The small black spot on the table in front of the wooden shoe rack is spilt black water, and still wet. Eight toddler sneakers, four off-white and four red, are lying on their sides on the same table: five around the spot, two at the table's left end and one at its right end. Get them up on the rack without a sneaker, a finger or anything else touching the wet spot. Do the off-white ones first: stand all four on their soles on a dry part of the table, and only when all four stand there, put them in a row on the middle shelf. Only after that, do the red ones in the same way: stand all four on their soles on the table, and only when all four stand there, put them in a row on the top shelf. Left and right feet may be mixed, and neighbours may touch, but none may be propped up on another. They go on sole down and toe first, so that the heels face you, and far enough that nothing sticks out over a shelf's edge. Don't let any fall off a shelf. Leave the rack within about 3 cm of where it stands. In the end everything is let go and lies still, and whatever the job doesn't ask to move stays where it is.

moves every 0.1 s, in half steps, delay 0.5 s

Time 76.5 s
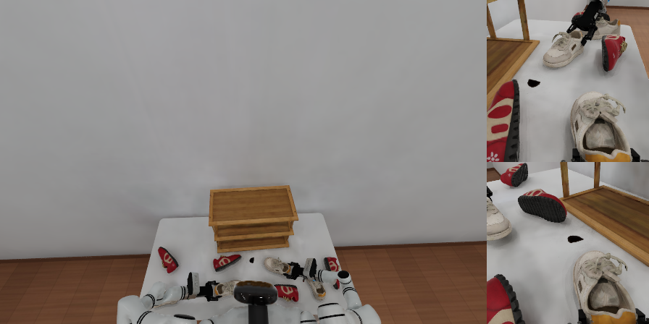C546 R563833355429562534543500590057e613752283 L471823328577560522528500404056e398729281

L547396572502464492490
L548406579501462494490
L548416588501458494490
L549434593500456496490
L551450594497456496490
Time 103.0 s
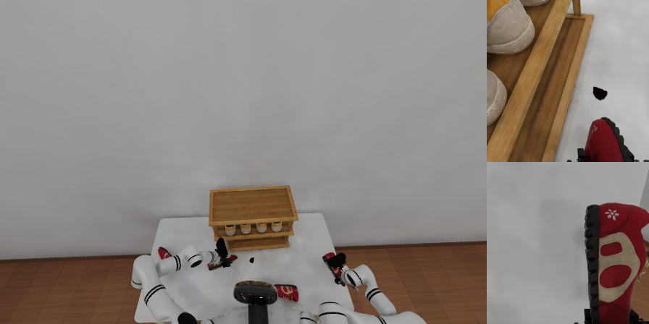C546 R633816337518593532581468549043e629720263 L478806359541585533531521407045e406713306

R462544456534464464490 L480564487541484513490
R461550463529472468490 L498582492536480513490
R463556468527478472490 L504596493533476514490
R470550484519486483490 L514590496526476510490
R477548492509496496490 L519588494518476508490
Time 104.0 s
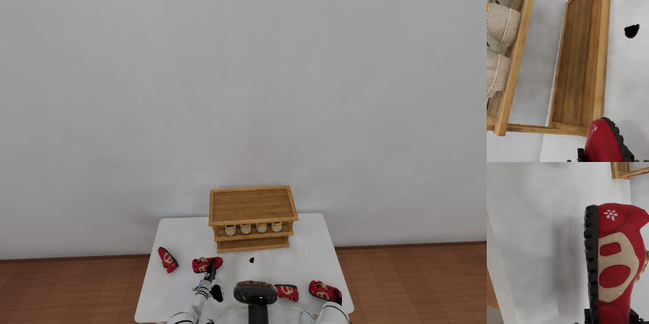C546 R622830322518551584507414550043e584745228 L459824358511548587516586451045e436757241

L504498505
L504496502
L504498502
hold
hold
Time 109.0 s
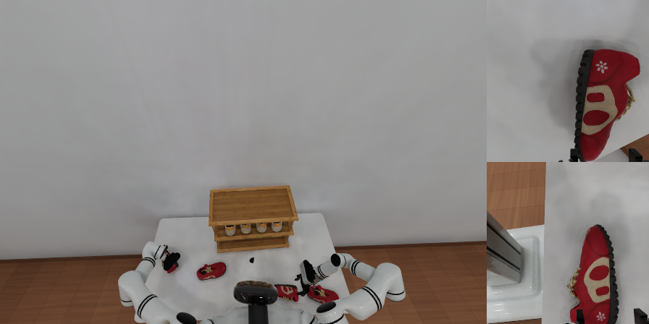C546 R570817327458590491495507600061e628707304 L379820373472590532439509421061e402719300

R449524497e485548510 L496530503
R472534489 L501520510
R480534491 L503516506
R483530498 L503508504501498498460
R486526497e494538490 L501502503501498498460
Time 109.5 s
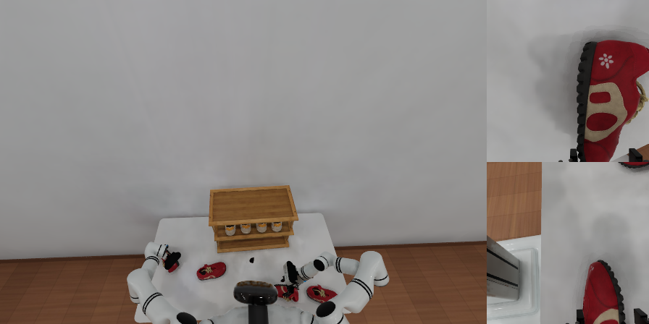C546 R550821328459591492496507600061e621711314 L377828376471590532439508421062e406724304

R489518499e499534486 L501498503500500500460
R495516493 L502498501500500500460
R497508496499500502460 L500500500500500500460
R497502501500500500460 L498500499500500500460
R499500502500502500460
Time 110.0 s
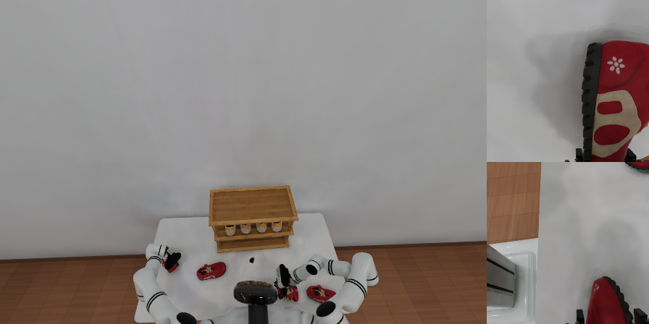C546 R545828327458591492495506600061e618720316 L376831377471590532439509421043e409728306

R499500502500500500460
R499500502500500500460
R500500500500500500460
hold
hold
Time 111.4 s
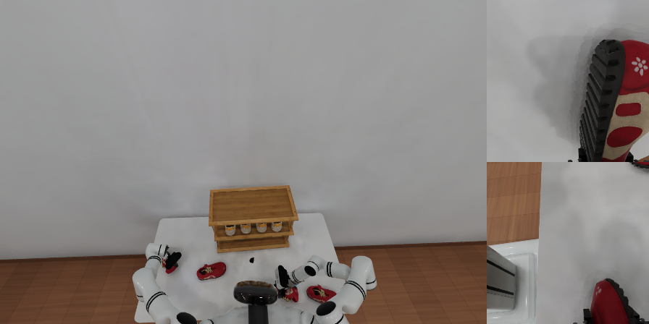C546 R544828326458590491495507600045e620722313 L377828378472590532439509421043e408725306

R533458539499568518490e540512394 L497464485472542551490
R544472536496570520490 L505490482473544554490
R545478534495568525490 L510506482476542553490
R551484544494570527490 L518534476476544551490
R550490541494568531490 L520548472479544550490
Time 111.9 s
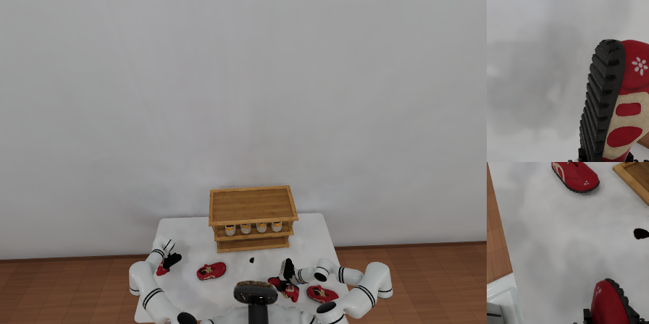C546 R546814335450585514540508591045e627717301 L375814372451584522424471442043e408718309

R555500546495568534490e483546406 L523566467481540542490e546608475
R562506550496566537490e476550416 L521574466484536537490e549614456
R563516551495566543490 L513568468489522524490
R569522556495566543490 L515558481494512511490
R576530565496562544490 L510532499499506506490
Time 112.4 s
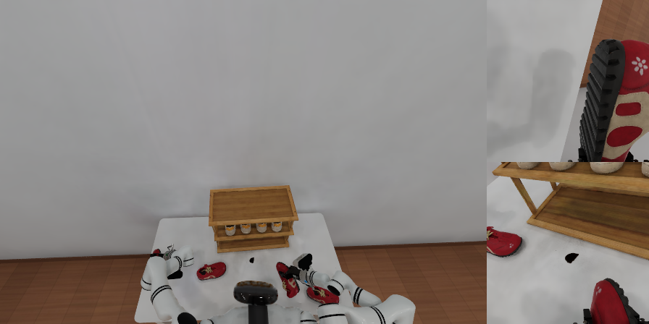C546 R557807348450574545583526550045e632723277 L375817365424558530436425483043e417727313

R575536571497560546490 L506522497e515530476
R599532602504556539490e496512594 L506510501e502522476
R582536604504550543490 L500504496
R558548585501538539490
R548542583505530532490
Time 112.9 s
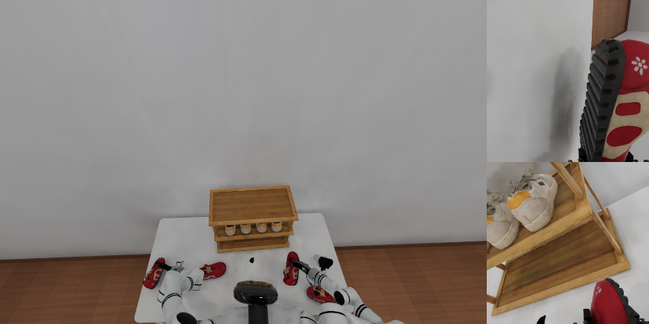C546 R571813360457560568578562495045e628731269 L377830360420546540450413499043e426745307

R524544552503518520490 Le494510481
R506536531504508509490 Le493514476
R495526513502502505490 L498502495
R496516507 L499502497
R497504505e492512493
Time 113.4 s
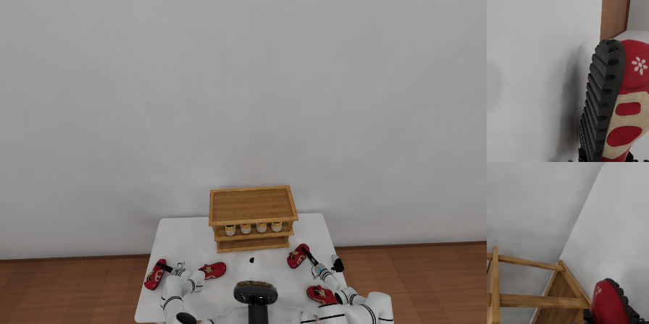C546 R594825381472548583540585465045e625737287 L378832360421546540450413500043e428749303

Re497508489 Le496504491
R502502496 Le496504491
hold
hold
hold
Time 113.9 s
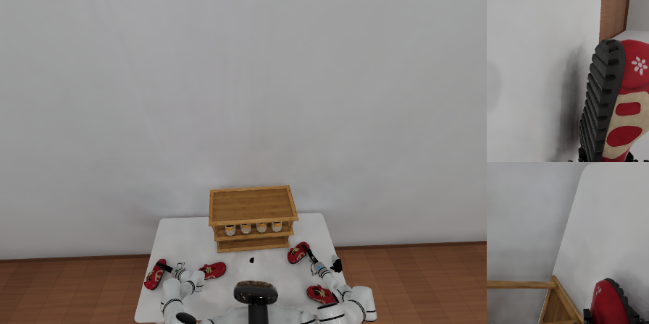C546 R594831385472545585536587465045e618744293 L378832360420545540450413500043e427751301

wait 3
R500500500500500500514 L501500498500500500514
R501500498500500500506 L503500499500500500506
R506500494500500500513 L507500499500500500514
R511500488500500500508 L512500500501500498509
R522502476500500500508 L528500499501500498510
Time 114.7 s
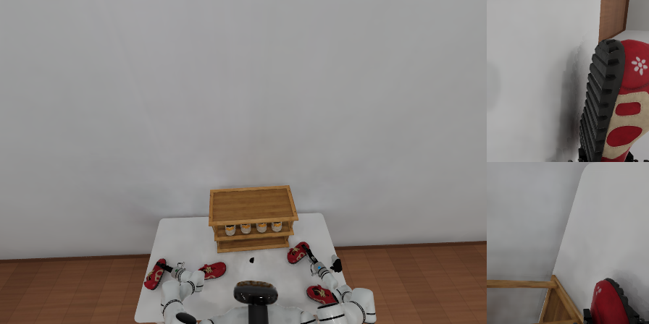C546 R594831385473546585536587465045e618745292 L378832360421545540450413500043e427752300

R531504465 L538500498500500500505e514512492
R537492461 L548494499e515512494
R536478460 L553492495
R532460467489500499500e547442464 L545470493503498495500
R529452472482500499500e555416471 L540450494507494492500
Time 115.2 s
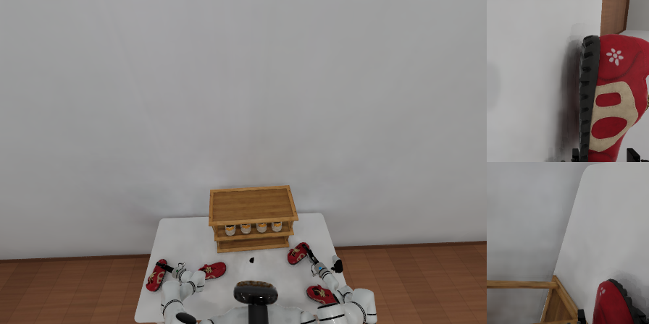C546 R596831383472545585534587465060e619743290 L380831360420545540450413499059e428752300

R526460478465502497500 L513448477520480481500
R525476480447506496500 L502458462531470469500
R511472488445510492500 L492470448537462461500
R507476488446512486500 L489480441542456457500
R488482473449518485500 L488486439541454454500
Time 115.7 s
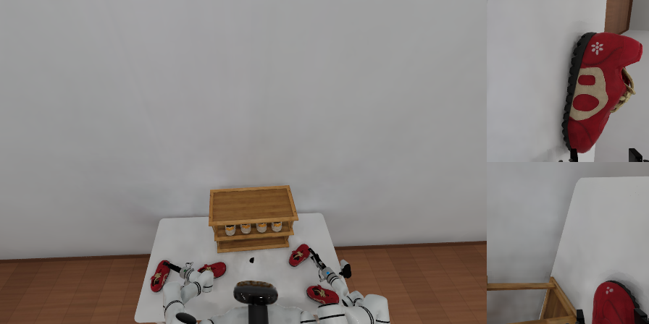C546 R603823375472549582534585460061e626733286 L392825359421547540448415497061e427752297

R485486465453522481500 L490488440541454454500
R474494452455524473500 L490492440541454454500
R461494447457528470500 L492496441539454453500
R439488453466528466500 L489498441539452453500e469476407
R433494443468532462500 L490502444538452452500e474470401
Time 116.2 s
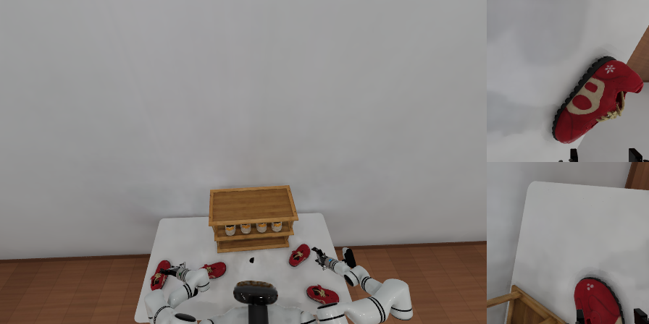C546 R605818370485584552528554420061e631713294 L393818348429562534431450448061e415749287

R421504432472530460500 L488502448536452451500
R420512426476530457500e343590599 L490504449536450451500
R420524413478528456500e330598564 L490508451533450452500
R422534402480530457500 L490510456531450451500
R449544415484522466500 L489510462532448449500
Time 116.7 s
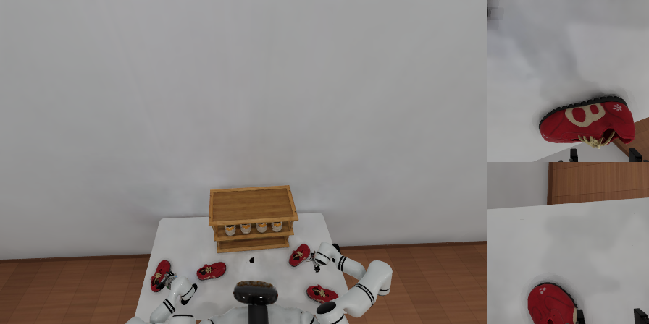C546 R598817354523596516506515401061e618719312 L391816335446577533454506411061e408745264

R474550431488516475500 L486512463531446448500
R503540458494508485500 L484514466527446446500e507458447
R512532479 L483514472527446446500e502456460
R514518492 L478512479526446448500
R505506496 L478514481525446446500
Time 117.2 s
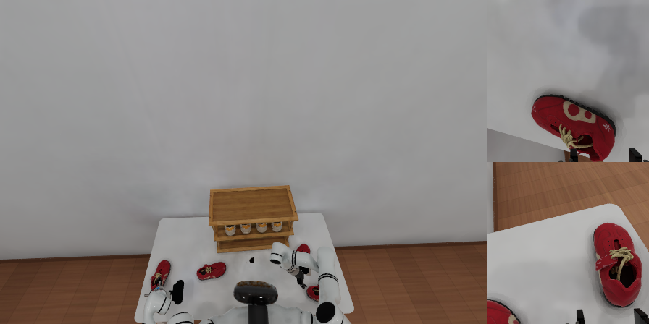C546 R583824334558581489479502402061e586737329 L388816326466585540511546412061e409738242

L475512486526446444500
L471512491525444443500
L472514496520446443500
L482516504519452440500
L494524519516466454500
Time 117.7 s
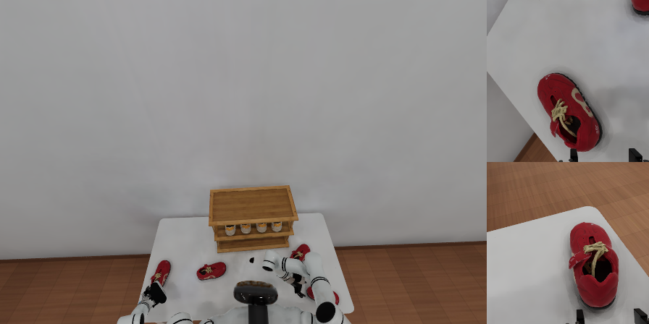C546 R584830328562577485475501403061e577743326 L383820320487586550571543444061e411731232

L501532532511476467500
L507530538508488482500
L506524535504496493500
Re496492507 L508512523
Re496492507 L505502512
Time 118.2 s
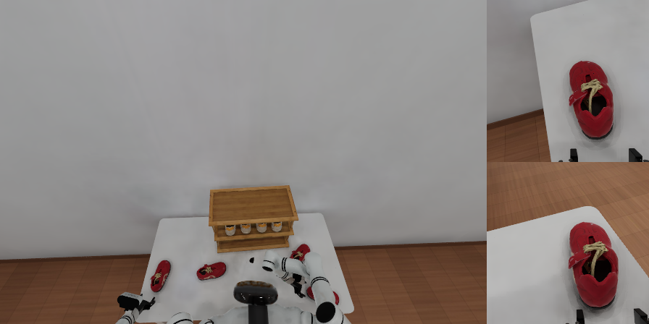C546 R584830328562577485475501403061e577743326 L375825317501579562599508488061e411735235

L502500505
L503500504
L503500504
L503500504
L503500504
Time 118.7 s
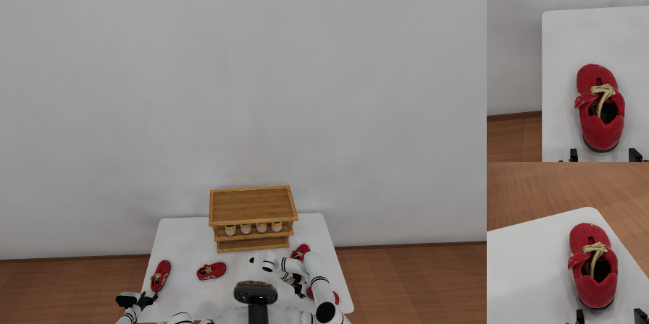C546 R584830328562577485476500403061e577743327 L376830323504577564600500494061e411741242

L503498504
L503498504
L501500503
hold
hold
L502498505
L503498504
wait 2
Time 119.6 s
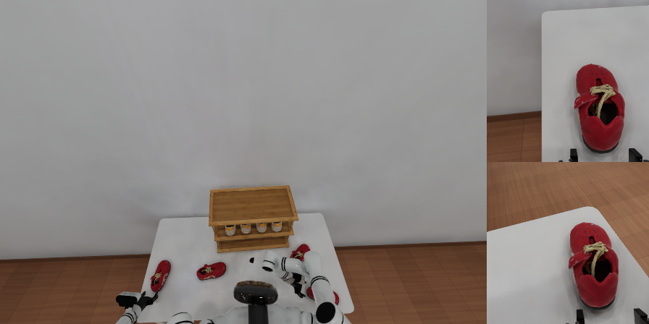C546 R584830328562577485475501403061e577743327 L376830323504577564600500494061e411741242

R509502500498502499500 L505500503500502500500
R518502501 L509500505500504500500
R534506496 L512504516500506500500
R543510489 L514506528
R543508489 L510506535
R537506491 L507506538
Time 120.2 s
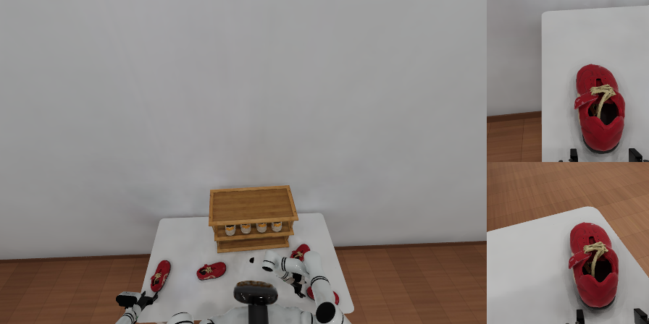C546 R584830328562577484475500403061e578743327 L376830323504577564600500493061e410741243

R526506494 L503506536
R519504494 L502506529
R508502498500500500460 L502504522
R503500499500500500460 L503502515
R500502500500500500460 L501500507500500500460
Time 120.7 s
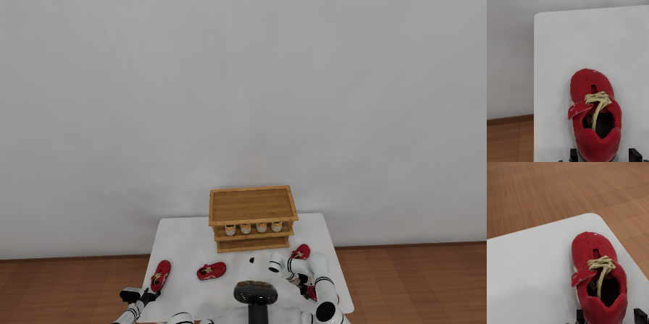C546 R593832327562576484475500403061e584742326 L379832329506577564600500491061e410742246

R500502500500500500460 L499500502500500500460
R500502500500500500460 L499500502500500500460
L499500502500500500460
L499500502500500500460
hold
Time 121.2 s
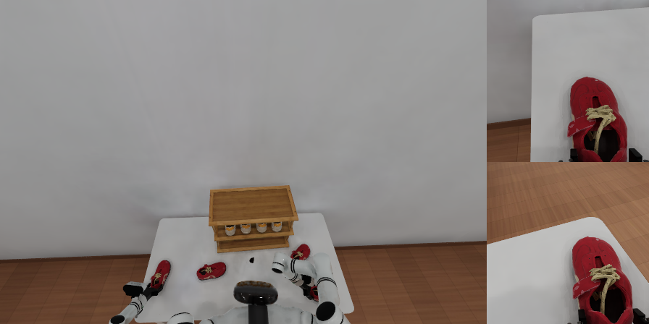C546 R596832326562576484474500403057e586742325 L379833334506577564600500491058e409743249

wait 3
L501486503
L503472504
L509442516500502500490
L518420526499502497490
L530398546499506497490
L539390553496506498490
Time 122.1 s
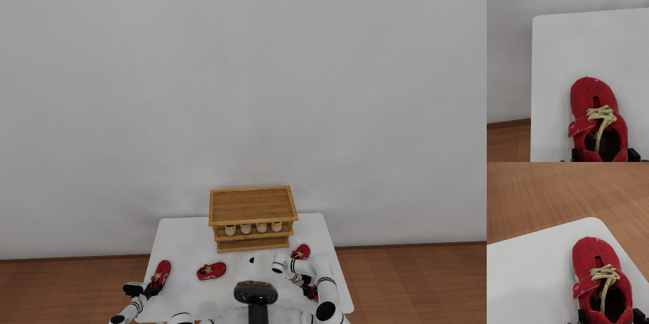C546 R596832326563576483474500403057e586742325 L380832334506577564600499491058e408741248

L548382563498506499490
L550382566497506501490
L555382567e457404540
L557380566498504504490e464402549
L558380564
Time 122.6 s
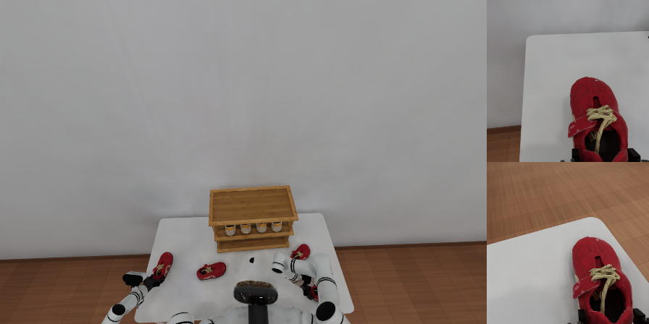C546 R596832326563576483474500403057e586742325 L388811343511577563599493491058e402730247

L563380564502502505490
L568382563
L571380562502500505490
L576380560503498506490
L580380558505500507490
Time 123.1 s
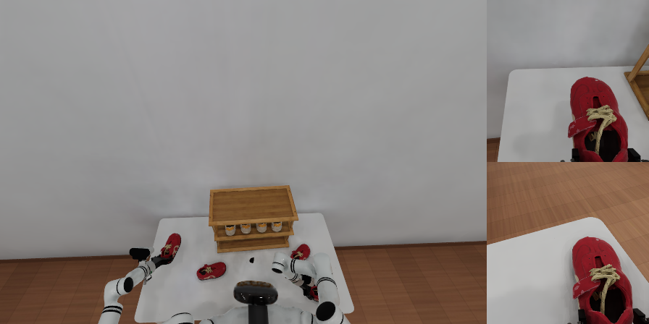C546 R596832326563576483474500403057e586742325 L403782359513578561599490492058e393709256

L587384553507498508490
L595384552508498507490
L609388551511500506490
L618394551511498504490
L635418545509502505490
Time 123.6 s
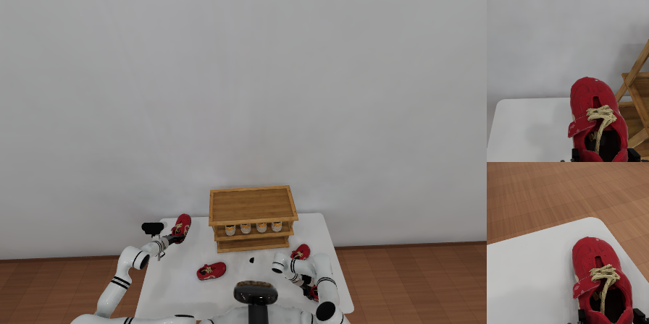C546 R596832326563576483474500403057e586742325 L421753373509579561600491496058e394690274

L648434543507502504490
L656462536503502504490
L660480533501502503490
L662502525500502504490
L659514522499500506490e652488563
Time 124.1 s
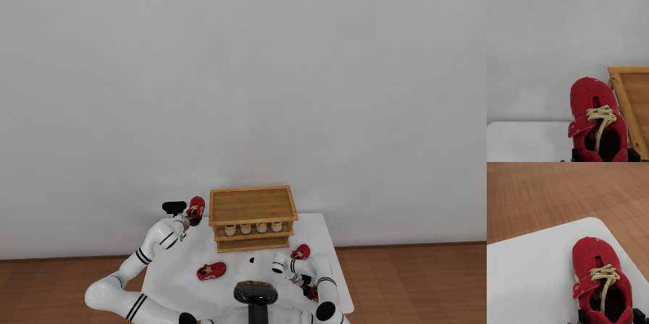C546 R596832326563576483474500403057e586742325 L446731385502576565600495504058e406680299

L647528515497500505490e643496542
L635528512501500503490
L590536506
L554538502
L517528502
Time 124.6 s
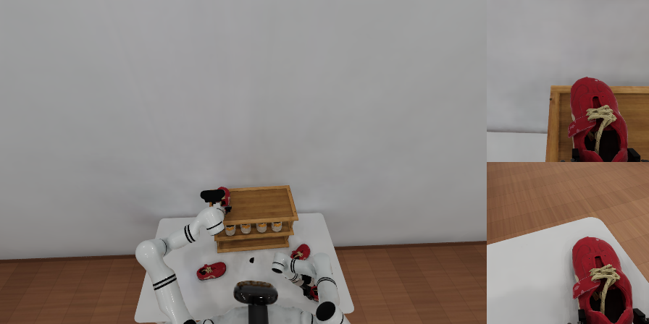C546 R596832326563576483474500403057e586742325 L483729393496577564600499508057e434678322

L506518501
L500508500
hold
hold
hold
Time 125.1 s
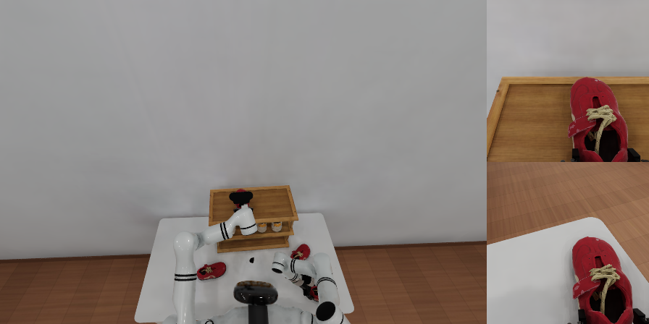C546 R596832326563576483474500403057e586742325 L502737395495576564600500508057e455679328

R500488500 L499500502500498500514
R500474500499498502490
R503456506487486499490 L501498494
R507444516477476496490 L501496485
R508438527467462493490 L502492467
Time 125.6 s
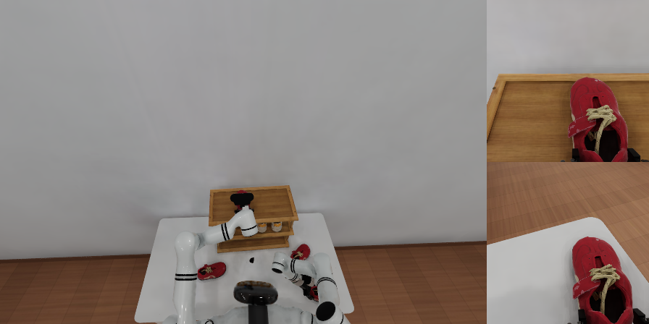C546 R596832326563576483474500403057e586742326 L502738395495576564600500508057e456680328

R510438531458452493490 L504488452
R511436538452446492490 L501482444497504501500
R510434540448444490490 L497476439497506501500
R508432543448444490490 L471500441493516501500
R506432542448444492490 L450526441487530502500
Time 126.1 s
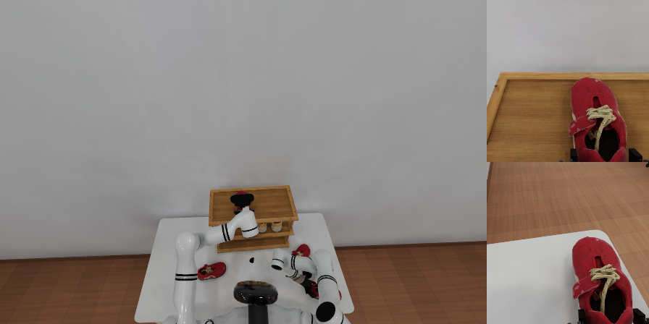C546 R597822328566573482493483402057e585737329 L502737392495576564600500509061e455679328

R507432545448446490490 L418564446483534502500
R508430548448444490490 L409586445481538501500
R504430550447446489490 L400602449481538501500
R503430552448446487490 L401602457482538499500
R502430554448446487490 L399606460484534500500
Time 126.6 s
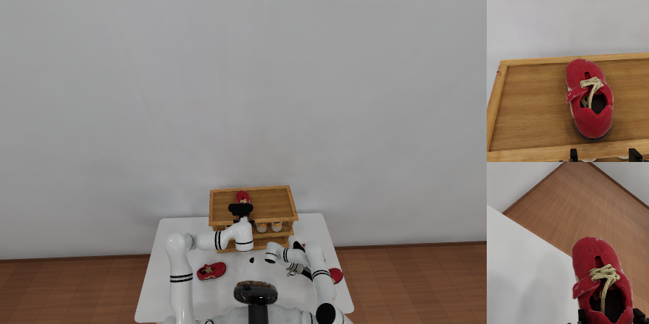C546 R600806337579560488537437431057e576729335 L499737376503580560600501494061e443679324

R502430554448448487490 L399608463485532499500
R500434555450452486490 L405608466488532498500
R499436552453454486490 L406606471490528497500
R498440549456458485490 L412602470493528496500e460542423
R498442549458460486490 L417600468494526494500e474544435
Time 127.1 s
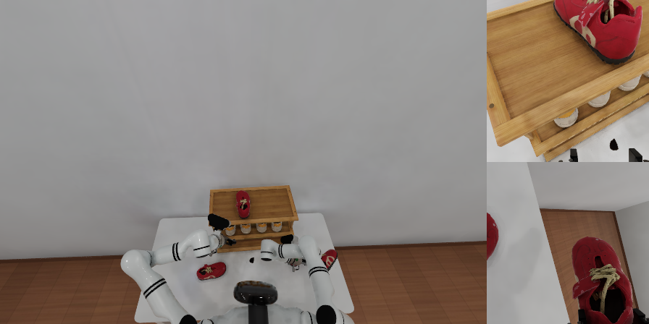C546 R601789350587549504549413497057e571719338 L478761364523587544589500454061e411691311

R494442549460462485490 L419598469496524495500
R495442547461462483490e506466501 L422600468498524495500
R492444548460462482490e507470499 L426600464498526495500
R493442546460464481490 L425600461498526495500
R489438549461464476490 L433598461501526494500
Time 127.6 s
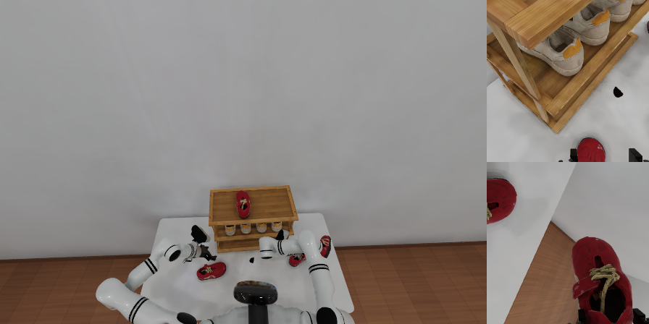C546 R601774362588543520527421555057e569708340 L455787357535589529566498425061e396705291

R488436551460462473490 L435598460501524494500
R482436549461460472490 L462588470501518494500
R480436548460460469490e505472496 L486580481501512494500
R477438547460460464490e505480496 L511554497500508496500
R478442540461462463490 L520536504
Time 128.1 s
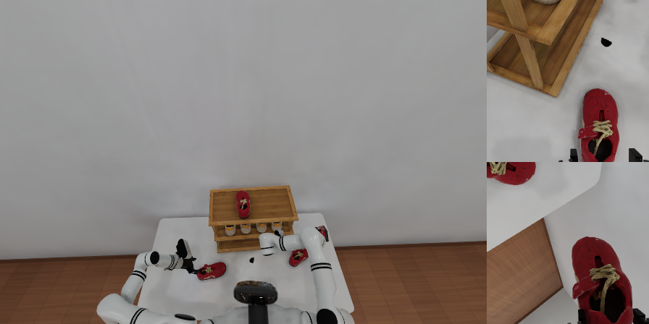C546 R599760374586538534488450586057e570699340 L433812349543588520541500409061e396720284

R473444537462462461490 L517516507
R467442539463460459490 L505506503
R462446536462458456490e507482495
R457448533462458454490e514486496
R461458524463460450490
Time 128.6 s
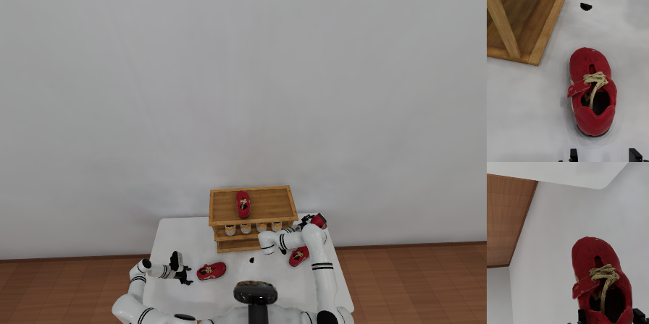C546 R594745386581530551447497585057e569690338 L428830345548587515531500405061e401732286

R455458523463458450490
R449462522463456450490
R447462521466456449490e523480492
R446470516467456448490e531488494
R453478511469460449490
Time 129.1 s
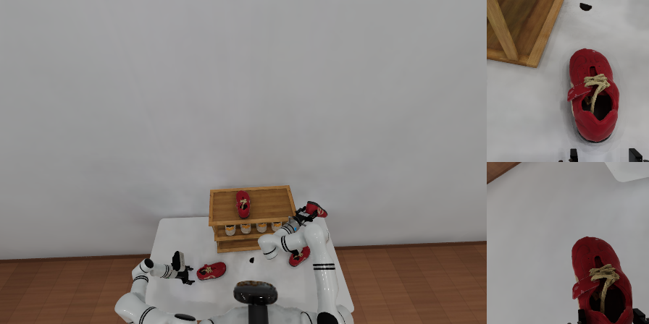C546 R584733395568521571431552551057e570683336 L429830345548587515531500405061e402734287

R448484508466458449490
R443480508469456449490e538470480
R444484506469456449490e545480484
R450492504469458449490
R449494502471456450490
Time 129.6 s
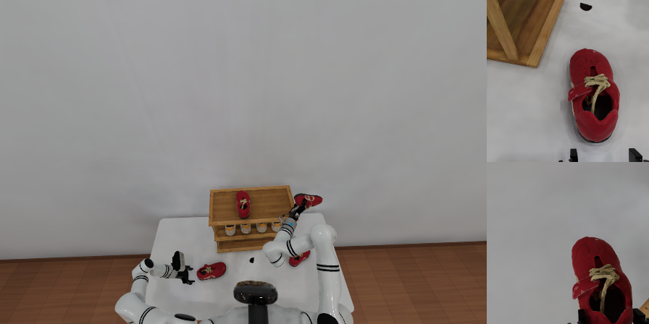C546 R570726400545521587459591500057e574676333 L429830345548587515531500405061e402734287

R444492501472454451490e543480476
R446496498472456451490e542490482
R455506498472458451490
R454506497474456452490
R446500498476452453490
